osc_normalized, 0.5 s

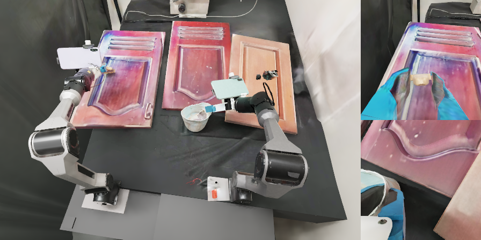R 329 -163 92, 46 42 -78, 34 -90 -28, 7. L 544 344 163, 85 7 -52, 8 -100 1, 24. Camera -160 -35 883, 48 0 -88, -1 -100 -1

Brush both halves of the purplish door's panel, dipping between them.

[0.000, 0.000, 0.000, 0.000, 0.000, 0.000, 0.93, 0.122, -0.009, -0.002, 0.006, -0.014, -0.004, 1.00]
